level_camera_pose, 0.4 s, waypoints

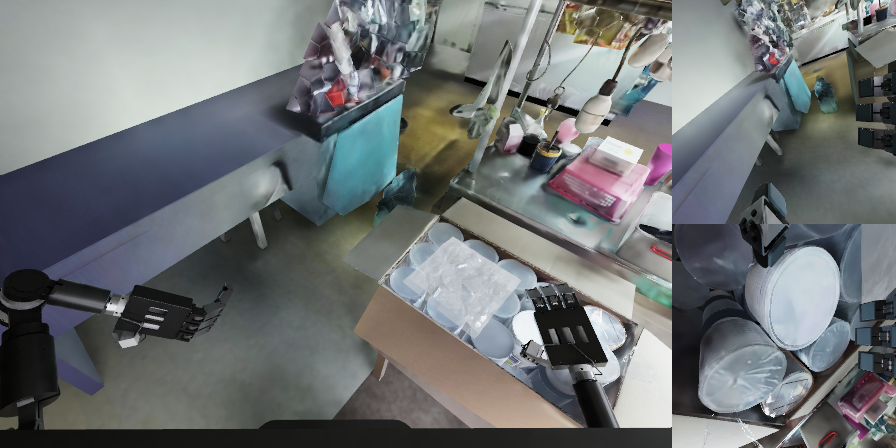R 529 806 365, 35 93 10, -61 31 -73, 114, tips -111 -40 145, -162 -174 129, -134 -192 130, -108 -212 121. L -410 731 436, -29 34 89, 95 2 31, 114, tips -111 41 144, -161 175 129, -136 196 130, -109 215 121. Base. Camera 878, 0 72 69, 100 0 0
R632702341535593510439531427114t500500500i500500500m500500500r500500500 L398683359471534589595502531114t500500500i500500500m500500500r500500500 B500500500

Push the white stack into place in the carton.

R632706341541590516442539429114m501501500 L398683359470533590595502531114
